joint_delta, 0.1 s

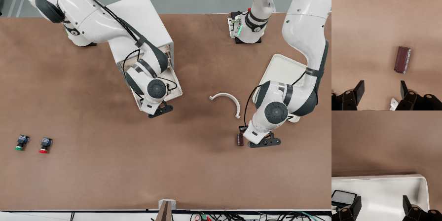R joints 33 46 13 -79 -3 108 24, 458 -64 73, -28 -11 -95, 37 -93 0, 74. L joints -10 34 -3 -97 12 125 -26, 638 418 94, -7 15 -99, 10 -98 -15, 65. Camera 867 25 1045, -33 -2 -94, 0 100 -3

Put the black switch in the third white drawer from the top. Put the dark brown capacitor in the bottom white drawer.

R497437502430501522497501 L519520479549474454567499
